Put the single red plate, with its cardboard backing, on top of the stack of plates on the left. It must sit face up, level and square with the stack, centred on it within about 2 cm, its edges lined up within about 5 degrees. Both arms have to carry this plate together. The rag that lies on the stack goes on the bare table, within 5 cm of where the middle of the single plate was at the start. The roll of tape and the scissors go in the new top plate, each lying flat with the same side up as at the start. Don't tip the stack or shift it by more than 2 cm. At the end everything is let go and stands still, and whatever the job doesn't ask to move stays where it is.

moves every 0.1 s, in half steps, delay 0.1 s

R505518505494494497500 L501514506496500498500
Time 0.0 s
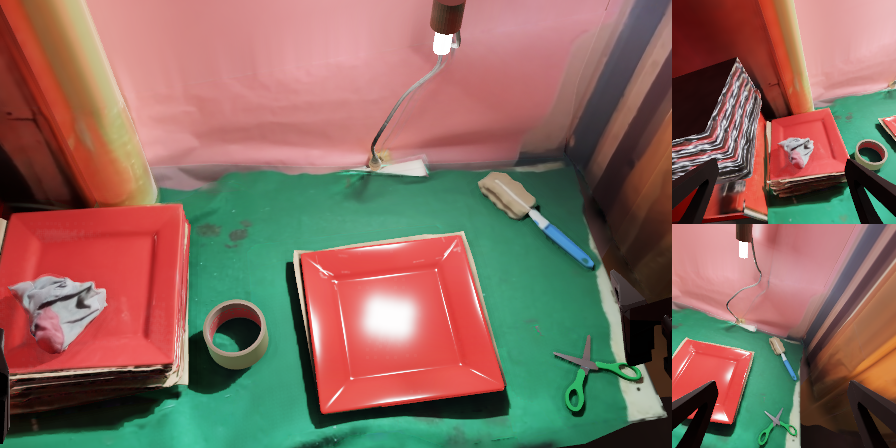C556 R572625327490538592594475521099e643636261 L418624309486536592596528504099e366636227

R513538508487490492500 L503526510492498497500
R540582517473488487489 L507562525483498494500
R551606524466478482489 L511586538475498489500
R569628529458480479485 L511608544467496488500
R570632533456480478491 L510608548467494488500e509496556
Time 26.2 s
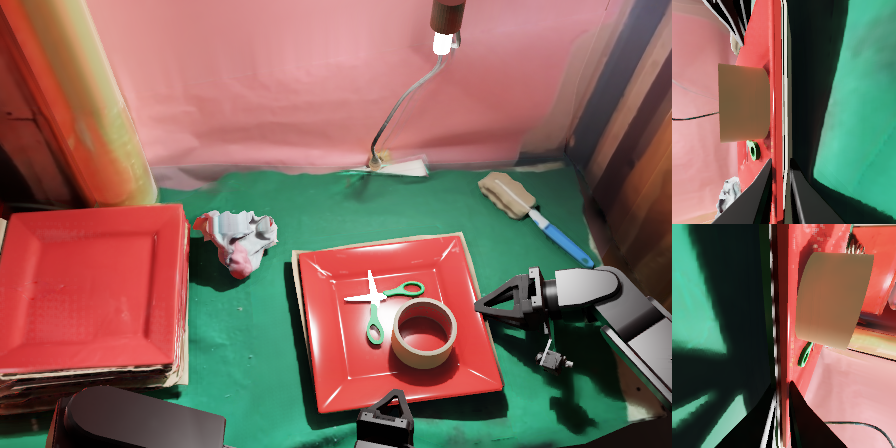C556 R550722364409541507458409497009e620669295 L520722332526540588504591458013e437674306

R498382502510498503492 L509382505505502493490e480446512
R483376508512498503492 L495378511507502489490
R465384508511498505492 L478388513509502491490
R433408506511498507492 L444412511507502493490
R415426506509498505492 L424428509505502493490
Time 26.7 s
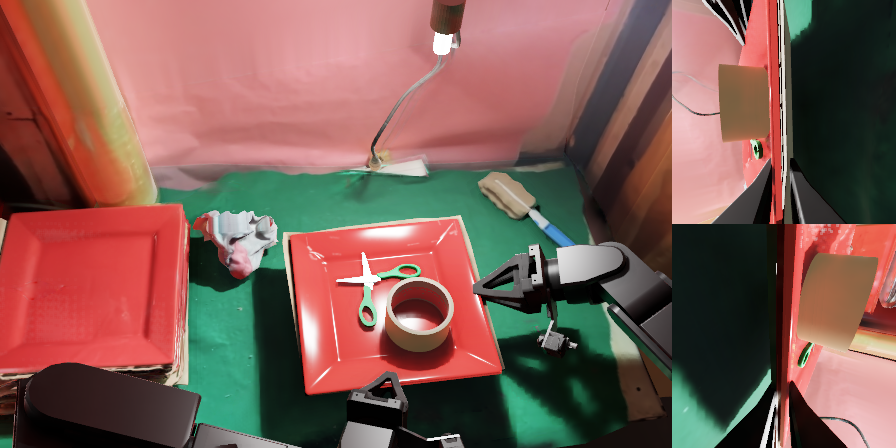C556 R546707364410543508457410499009e622662295 L516706332527541587502590457013e429663306

R390442509507496505492 L400446510505502493490
R378446511509496505492 L390454511507502493490
R374456509509498505492e445488552 L384462510507500495490
R376460505509498505492e441486551 L384468508506500497490
R378460507508496503492 L384470508506502497490
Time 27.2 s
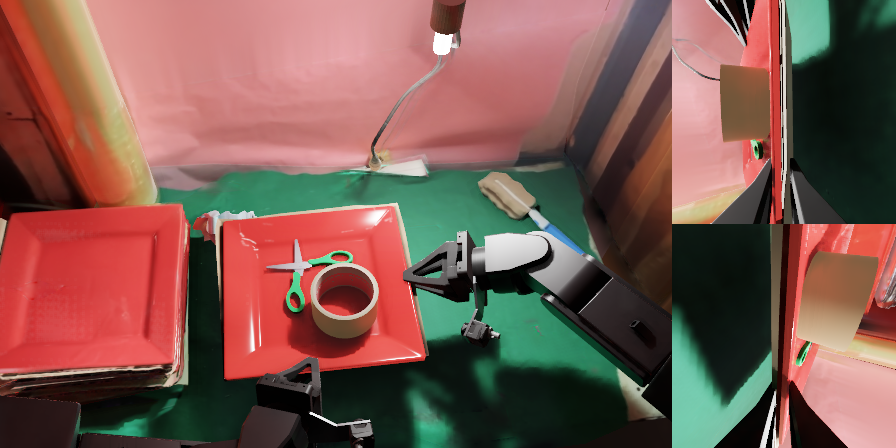C556 R520702366410542510457410499009e612662304 L489702334529541587504590456012e403654294

R376464505507496505492 L382470510506500499490
R374462509507498505492 L382468512506500499490
R376460511505498505492 L383470514506500497490
R375458513507498505492 L381470518508498499490
R375460513507498505492 L378470521508498499490
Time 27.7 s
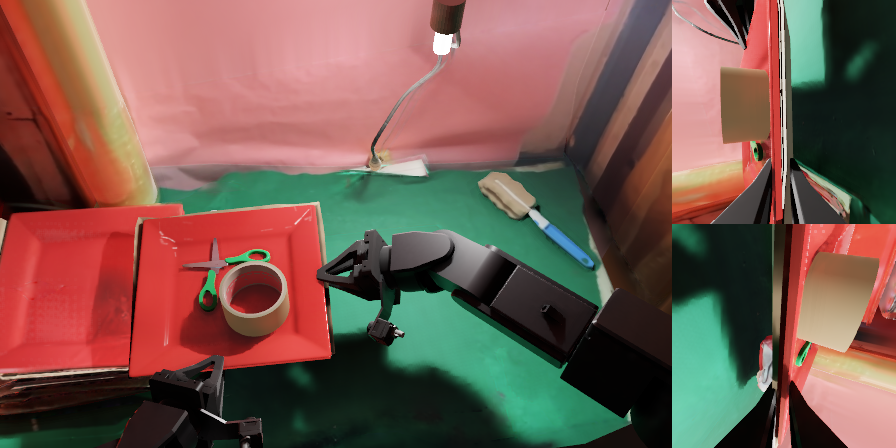C556 R490702366410542510457410498009e593664315 L459702335532541585503590456013e380645271

R377462513505500505492e401476538 L378470523508498499490
R375460515505500505492e395470535 L378470523508496499490
R377458515508500503492 L378470523508496499490
R377464515507500505492 L378470525508496499490e475488422
R391472515507500505492 L390478525508496501490
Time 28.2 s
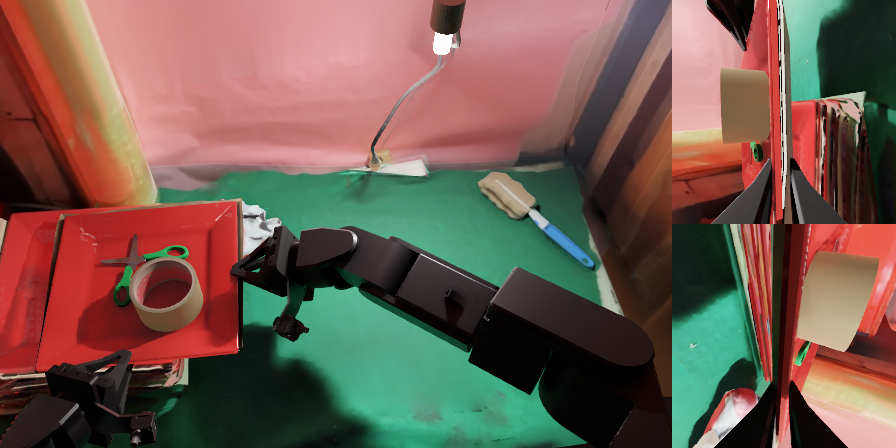C556 R461703368410542511457410499009e568663322 L430702336534542584503589455012e370639250

R401476516508500503492 L402482526510496499490
R428482515506500503492 L422486525510496501490
R442486515505500505492 L439492523510496501490
R464486512506500503492 L463490520510498501490
R475488507 L476490515508498501490
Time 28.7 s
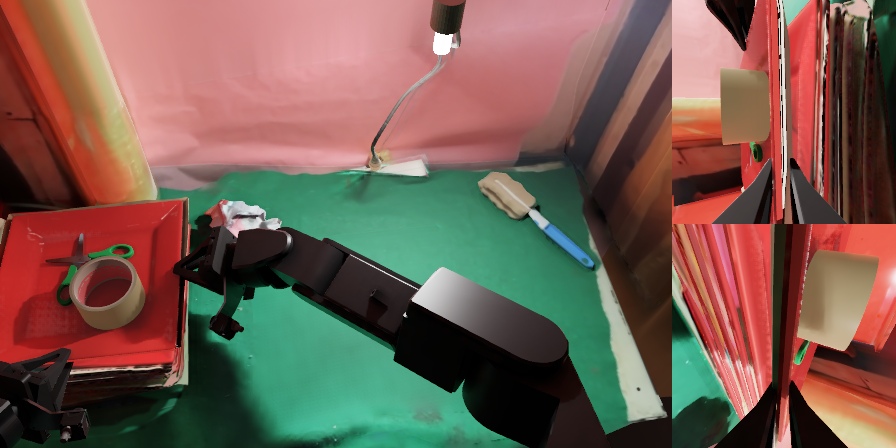C556 R442705370410541512458409498009e549664323 L412705338533541585504590456012e368639242

R485484504 L487488510506498501490
R486480500 L491486511
R490478499 L493484509
R490478499 L495484509
R490478499 L495484509
R490478499 L495484509
R490480499 L495484509
R492482499 L495486509
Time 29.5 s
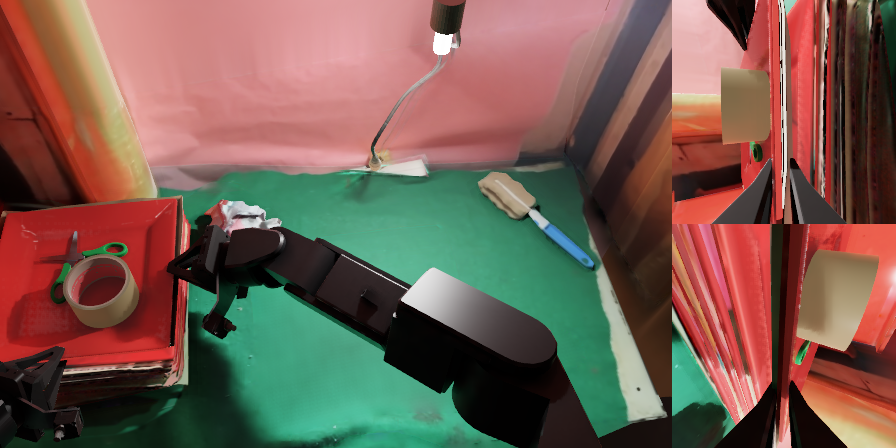C556 R440705370410541513458409498009e546664323 L410705339533540585504590457012e368639242

R494484499 L497486508
R496486500 L497486508
R498490500 L499488506
R498492498 L500492504
R498496498 L500494502
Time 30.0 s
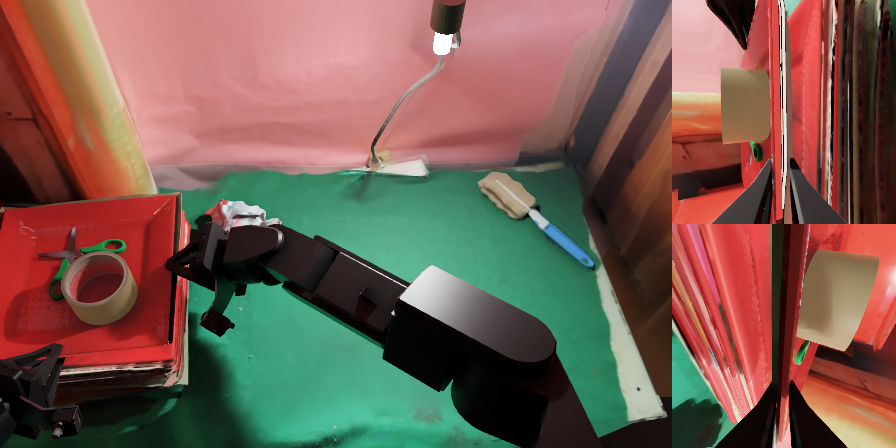C556 R440704371410541514458409497009e546663323 L409704339533539586504590457012e368639242

R497496496 L500494502
R499498496 L500494502
R499498496 L500496502
R499498496 L500496502
R499498496 L500496502
R499498496 L500496502
L502496502
L502496502
L502496502
L502496502
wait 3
R500506498 L502504500
R502512496 L502508498
R503524494 L502522498
R505536495 L504534497498502500490
R505542495 L504540497
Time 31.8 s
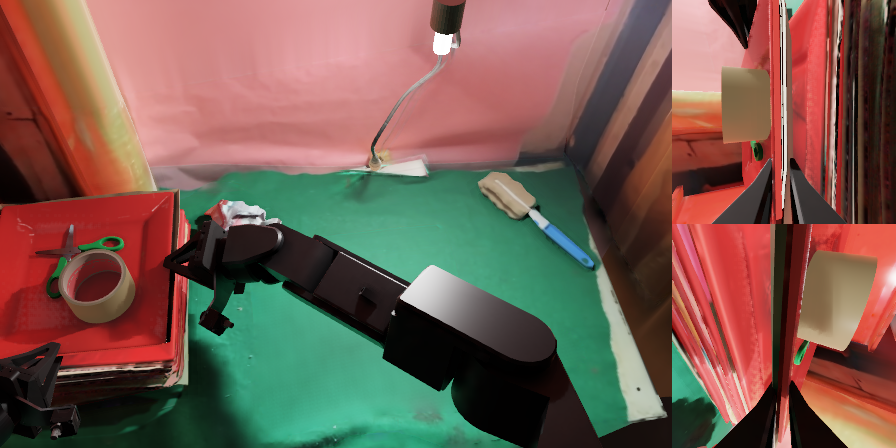C556 R440703371409540514459409495009e546663323 L409704340533537587504592460012e368640242

R507548495 L504542497
R505540495 L505534495
R504532497 L505530495
R502530496496502498514 L505526495494502501514
R502528496496502498512 L505524495494502501509
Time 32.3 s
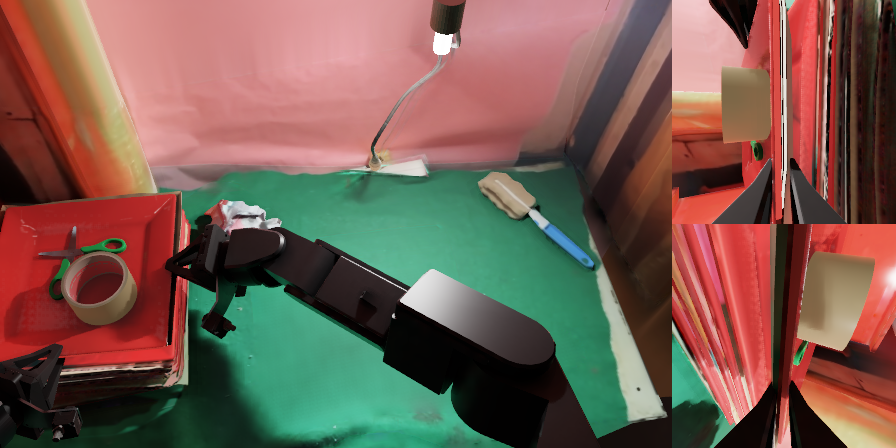C556 R440705371409539514460408494009e546665323 L409706340533536587504592461013e368641243

R501528494494502497510 L505524495494500501507
R504528499496504498500 L507526493494502501500
R512528501 L510524485494502499500
R520526500497502496500 L509524477492502501500
R534524502497502496500 L513522461492502501500
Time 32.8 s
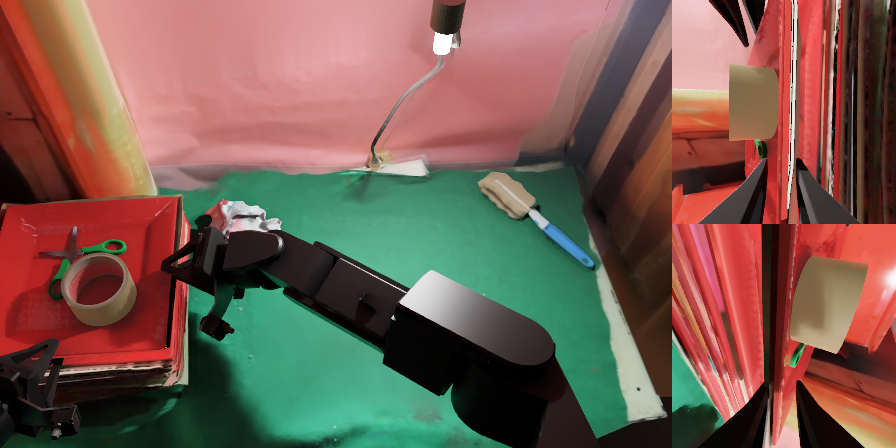C556 R439705370409539513460408494020e547665323 L408705341532535588504592462022e368641242

R549520510497504496500 L516518452492504499500
R561518516497506496500 L522516438490506497500
R577518530497510496500 L520518432490504499500
R582514534497512496500 L518516438488500497500
R580510536497514496500 L521514446487498494500
